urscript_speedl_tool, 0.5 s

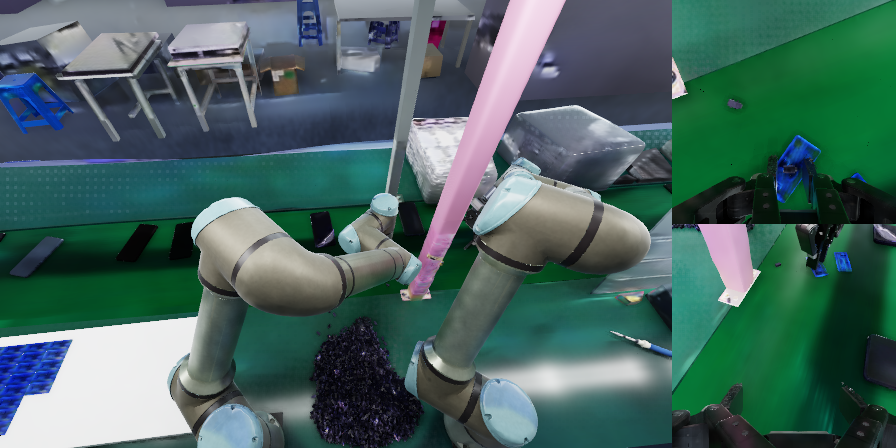R 414 854 638, -50 84 -23, -42 0 91, 87. L 129 920 576, 1 100 0, -96 1 28, 26. Camera 939, -1 77 64, 100 2 0

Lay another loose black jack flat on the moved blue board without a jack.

speedl(in_tool([0.000, 0.000, 0.000, 0.00, 0.00, 0.00]), a=5) # right
rq_move(1) # right
speedl(in_tool([0.000, 0.000, -0.043, 0.00, -0.01, 0.00]), a=5) # left
rq_move(104) # left
